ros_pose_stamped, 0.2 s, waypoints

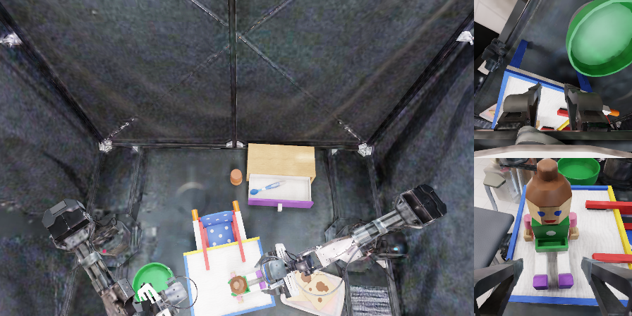R -150 -95 232, -22 74 -64, 96 27 -2, 64. L -223 176 214, 25 -27 -93, 77 63 2, 32. Camera -231 -23 1260, 43 1 -90, 2 -100 0
right_pose: {position: {x: -0.1498, y: -0.0950, z: 0.2316}, orientation: {x: -0.551, y: -0.718, z: -0.251, w: 0.344}}
right_gripper: {position: 0.0638}
left_pose: {position: {x: -0.2228, y: 0.1758, z: 0.2137}, orientation: {x: 0.423, y: 0.886, z: -0.071, w: 0.176}}
left_gripper: {position: 0.0321}

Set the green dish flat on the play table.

right_pose: {position: {x: -0.1529, y: -0.0998, z: 0.2257}, orientation: {x: -0.547, y: -0.726, z: -0.246, w: 0.338}}
right_gripper: {position: 0.0647}
left_pose: {position: {x: -0.2270, y: 0.2107, z: 0.1908}, orientation: {x: 0.395, y: 0.902, z: -0.055, w: 0.169}}
left_gripper: {position: 0.0320}
